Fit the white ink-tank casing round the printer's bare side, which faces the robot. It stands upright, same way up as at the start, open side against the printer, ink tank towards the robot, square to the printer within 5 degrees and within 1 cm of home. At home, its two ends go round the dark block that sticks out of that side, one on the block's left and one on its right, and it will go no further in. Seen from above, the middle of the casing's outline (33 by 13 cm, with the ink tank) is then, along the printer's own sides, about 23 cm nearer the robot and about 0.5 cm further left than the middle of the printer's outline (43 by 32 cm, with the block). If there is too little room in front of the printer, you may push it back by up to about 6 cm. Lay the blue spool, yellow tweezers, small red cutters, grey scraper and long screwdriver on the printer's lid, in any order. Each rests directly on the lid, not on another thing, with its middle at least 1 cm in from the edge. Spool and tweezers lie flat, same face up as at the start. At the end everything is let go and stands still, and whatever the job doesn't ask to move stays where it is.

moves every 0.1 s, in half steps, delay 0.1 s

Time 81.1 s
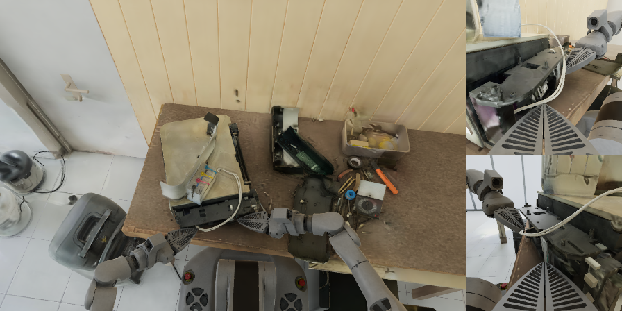C560 R503802358409538516517501598000e596750262 L466803348574540554559499419000e404737222

R507490524 L497476524
R505490524 L497476522
R505488522 L497478522
R503490518 L497480520
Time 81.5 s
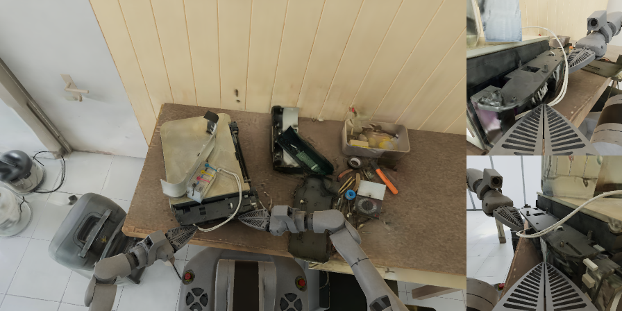C560 R504801360409538516518500598000e596750263 L466802349574539554559499419000e404737223

R503494516 L497482516
R503494514 L499484514
R503494512 L499484514
R503496512 L497484514
R503496512 L497484512
R503496512 L499484512
R503496512 L499484514
R514496493 L500484492
R523496473 L503484472
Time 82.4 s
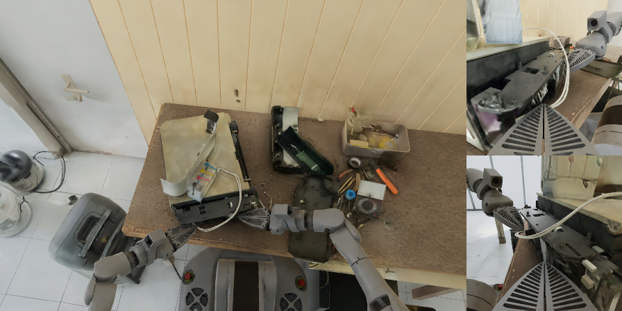C560 R504800360409538517518500598000e597749263 L466801350574539555559500420000e404736222

R550500466 L500472456500496500540
R569504469 L496458452498494502540
R553504481 L498472466496494500530
R552500496498502494500 L499466480494494500508
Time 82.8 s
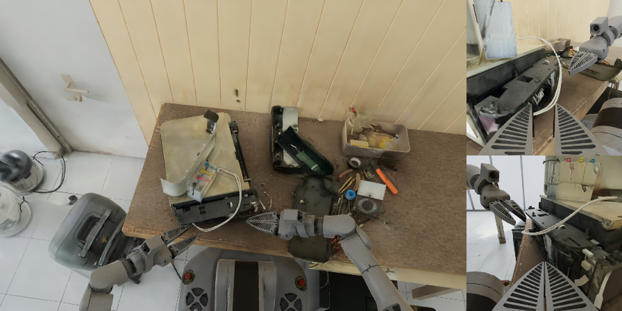C560 R512799356409537518519499598000e602748258 L465795344572539557561502421036e403732214

R564490507498502492500 L490444490494492502500
R579488514496504490500 L489432488494494502500
R557494509498504494500 L497458488494496502500
R553488518498504490500e536470508 L498458498494498502500
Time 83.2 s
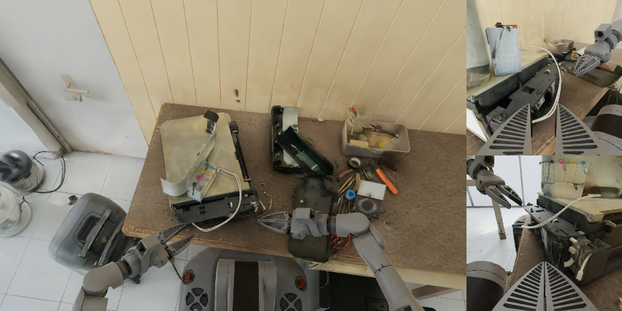C560 R523797356411541518520500598000e608744257 L463784342569542559565501424040e402727208

R561480521495504486500e545460512 L492442508
R576476530497504482500 L492432510496500502500
R553484524499504488500 L498454506
R553480524497504488500 L500452508496500502500
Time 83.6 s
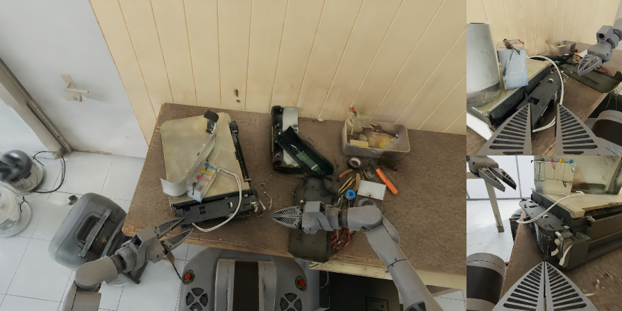C560 R534793360415548519522500598000e614738259 L461773343567545559565501424040e399724208

R563476525495504484500 L495440512494498502500
R574468533497506482500 L495430514
R551478524499504488500 L498454510
R553482522497504488500e527462513 L498454508496502502500
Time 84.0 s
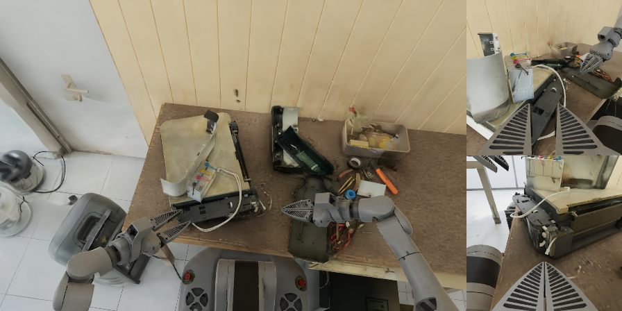C560 R544789364420556520524500597000e619733262 L459762346566548558566500425040e396722212

R565480525495506484500e529456517 L494440510494500502500
R582474536497508480500 L495430514494500502500
R553482524499504486500 L498454510
R555490519497504484540 L499454512498500502500
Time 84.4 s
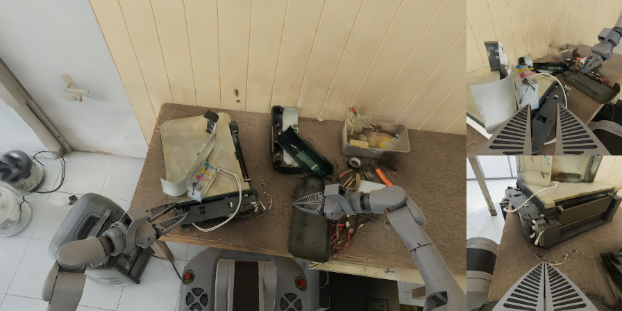C560 R555785368426564520526500596000e623726265 L458751349565550557566499425040e392720218

R569492519495506480540 L499440514496500502500
R579484528495508476538e519458521 L495430518496500504500
R557490519497506484516e517464515 L495454514
R561484525499506482507 L500464532496492506500
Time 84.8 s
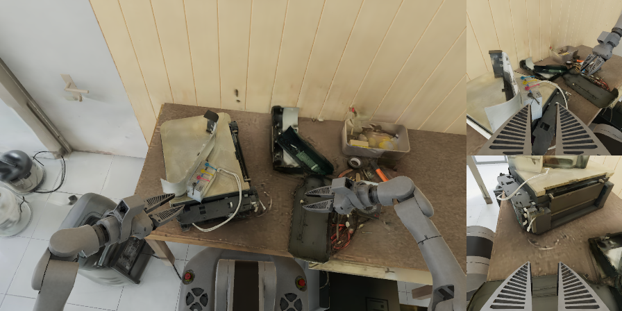C560 R566784371434573520529500596046e625721269 L457740351564553556566499425040e388717227

R571490523495508478500 L506464548494486506500
R581490526495508474500 L509452558494486508500e479472599
R581492526495510472500 L508466548498490506500e483470571
R581496524495510472500 L500488538500490508500
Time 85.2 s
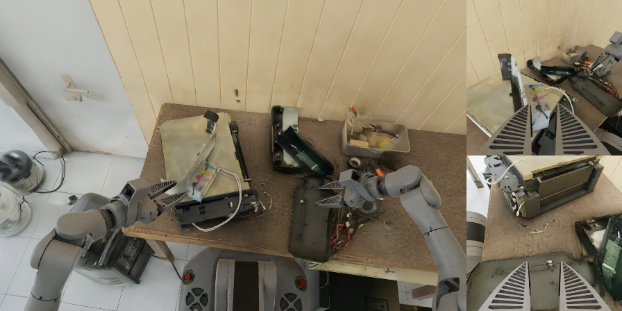C560 R579783375447582520533498595049e626716273 L458734360558557559572498431040e385714241

R565496521497508476500 L505502520498492504500
R565498521495508476500e503468526 L505502522498492502500
R573502521493508472500e501466530 L507506524498492502500
R572482533499508474500 L505504520498494504500e491470516
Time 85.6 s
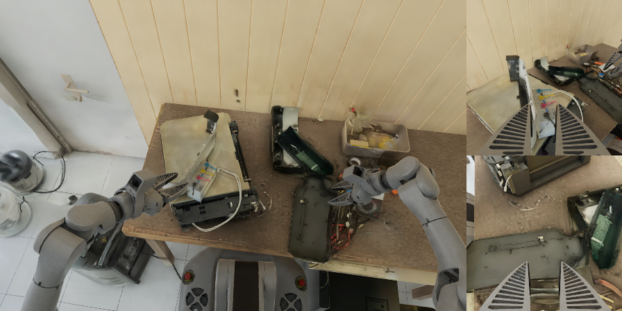C560 R592785377463591517536498593049e626712278 L460733366552559562576500435040e384712248

R563490529501508478500 L505504518498494504500e489462515
R567512521497508476500 L507504522498494502500
R569516519495508476500 L507504522498494502500
R557526523497506484500e489484527 L507500524500492502500e490450510
